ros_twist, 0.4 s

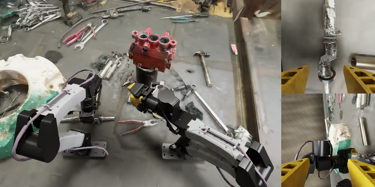R 190 14 231, 55 82 -15, -10 -11 -99, 57. L 150 228 75, -4 20 -98, 99 10 -2, 52. Camera -183 -32 854, 51 1 -86, 3 -100 0

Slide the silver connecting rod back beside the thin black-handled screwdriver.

right_twist: {linear: {x: 0.000, y: 0.000, z: 0.000}, angular: {x: 0.00, y: 0.00, z: 0.00}}
right_gripper: {position: 0.058}
left_twist: {linear: {x: 0.006, y: -0.043, z: 0.100}, angular: {x: -0.51, y: -0.02, z: -0.01}}
left_gripper: {position: 0.052}
